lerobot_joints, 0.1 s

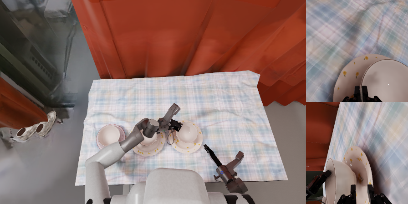R joints -58 13 24 -125 88 29 7, 282 -271 75, 86 34 -38, -27 -35 -90, 20. L joints -39 19 61 -94 -63 47 5, 424 -132 89, 26 -74 -62, -79 -53 29, 4. Camera 59 51 1141, 45 -1 -90, -2 -100 0
{"right_j1.pos": -57.7, "right_j2.pos": 12.7, "right_j3.pos": 23.7, "right_j4.pos": -125.0, "right_j5.pos": 88.1, "right_j6.pos": 28.6, "right_j7.pos": 6.5, "right_grip.pos": 28, "left_j1.pos": -38.9, "left_j2.pos": 19.5, "left_j3.pos": 61.2, "left_j4.pos": -93.9, "left_j5.pos": -62.7, "left_j6.pos": 47.2, "left_j7.pos": 5.5, "left_grip.pos": 5}

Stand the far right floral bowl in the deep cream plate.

{"right_j1.pos": -57.7, "right_j2.pos": 12.7, "right_j3.pos": 23.7, "right_j4.pos": -125.0, "right_j5.pos": 88.1, "right_j6.pos": 28.6, "right_j7.pos": 6.5, "right_grip.pos": 29, "left_j1.pos": -38.1, "left_j2.pos": 19.0, "left_j3.pos": 62.1, "left_j4.pos": -93.5, "left_j5.pos": -62.0, "left_j6.pos": 46.2, "left_j7.pos": 5.8, "left_grip.pos": 0}
